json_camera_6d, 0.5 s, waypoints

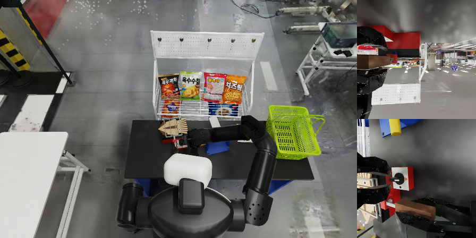R 32 149 1354, -23 18 96, -96 9 -25, 21. L -20 198 1322, -15 -84 52, -1 -53 -85, 45. Camera 1322, -1 -53 -85
{"right": {"position": [0.032, 0.149, 1.354], "rotation": [0.133, 0.979, -0.152, -0.964, 0.093, -0.248], "gripper": 0.021}, "left": {"position": [-0.020, 0.198, 1.322], "rotation": [-0.989, 0.130, -0.072, -0.008, -0.527, -0.850], "gripper": 0.045}}

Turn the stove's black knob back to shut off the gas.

{"right": {"position": [0.024, 0.158, 1.393], "rotation": [0.135, 0.979, -0.152, -0.965, 0.095, -0.246], "gripper": 0.020}, "left": {"position": [-0.020, 0.198, 1.322], "rotation": [-0.989, 0.131, -0.072, -0.008, -0.527, -0.850], "gripper": 0.046}}
